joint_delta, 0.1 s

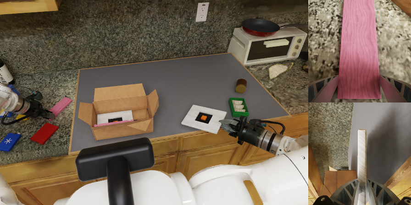R joints 95 -27 -161 -97 149 26 70, 344 -400 109, 79 58 -21, -13 -18 -98, 10. L joints -16 -52 61 -44 -95 21 -47, 629 352 13, 41 -30 -86, -59 -81 0, 52. Camera -118 -31 735, 71 -14 -69, -19 -98 0

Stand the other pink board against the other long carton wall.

R491537494535483515523490 L500500500500500500500459
